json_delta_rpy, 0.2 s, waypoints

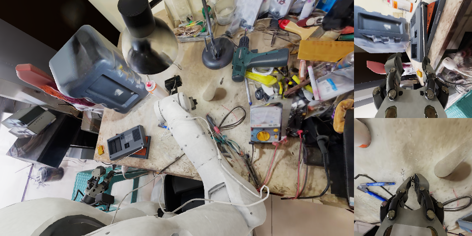R 395 -279 32, 38 -2 -93, -5 -100 0, 8. L 220 166 104, 78 -54 -30, -36 -1 -93, 49. Camera 92 -425 723, 34 29 -90, -26 -89 -38

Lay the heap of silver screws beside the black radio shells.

{"right": {"position": {"x": -4.6, "y": 23.4, "z": 9.4}, "rotation": {"roll": -0.3, "pitch": 0.2, "yaw": 0.0}, "grip": 0.00}, "left": {"position": {"x": -0.1, "y": 0.3, "z": 1.1}, "rotation": {"roll": 0.3, "pitch": -0.2, "yaw": 0.3}, "grip": 0.42}}
